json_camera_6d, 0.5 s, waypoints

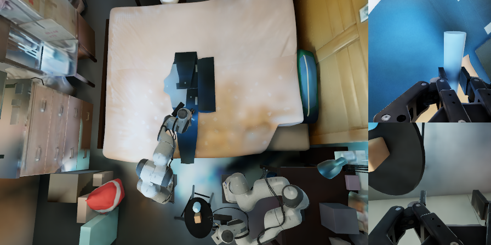R 277 794 1428, 7 36 93, 99 7 -10, 63. L 46 -54 1602, 17 1 99, 61 -78 -10, 22. Camera 1721, -8 -16 -98
{"right": {"position": [0.277, 0.794, 1.428], "rotation": [0.103, -0.929, 0.356, 0.992, 0.072, -0.099], "gripper": 0.063}, "left": {"position": [0.046, -0.054, 1.602], "rotation": [-0.772, -0.621, 0.135, 0.614, -0.784, -0.096], "gripper": 0.022}}

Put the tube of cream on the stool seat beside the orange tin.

{"right": {"position": [0.352, 0.835, 1.406], "rotation": [-0.012, -0.931, 0.365, 0.996, -0.044, -0.080], "gripper": 0.063}, "left": {"position": [0.056, 0.031, 1.564], "rotation": [-0.674, -0.725, 0.140, 0.717, -0.688, -0.109], "gripper": 0.000}}
